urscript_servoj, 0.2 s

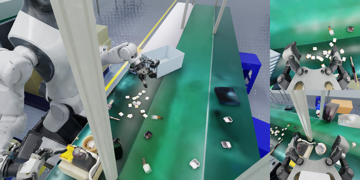R joints -95 -71 148 -119 -14 -47 73, 357 -440 290, 89 37 -27, 38 -92 -2, 121. L joints 84 -85 -91 -123 78 -5 -75, 449 231 159, 69 -13 -71, -16 -99 2, 107. Camera 639 -533 803, -27 69 -67, 93 37 0
servoj([-1.6644, -1.2305, 2.5787, -2.0725, -0.2495, -0.8143, 1.2697]) # right
rq_move(0) # right
servoj([1.4735, -1.4755, -1.5871, -2.1517, 1.3542, -0.0900, -1.3093]) # left
rq_move(29) # left

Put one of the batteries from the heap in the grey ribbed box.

servoj([1.3702, -1.4725, -1.5537, -2.0514, 1.3715, -0.0620, -1.4748]) # left
rq_move(71) # left
